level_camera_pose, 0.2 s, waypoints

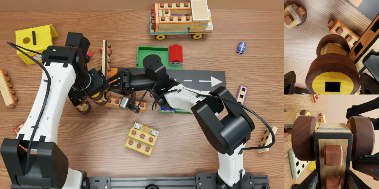R -115 764 307, -98 18 -4, -18 -98 -2, 31. L -152 740 266, 16 99 -2, 86 -13 50, 77. Camera 908, 1 94 34, 100 -1 0
R471691327402518496482402498031 L462685316516599498586487550077

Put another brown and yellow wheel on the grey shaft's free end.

R471692326402519496481402499018 L461674318516599498586487549078
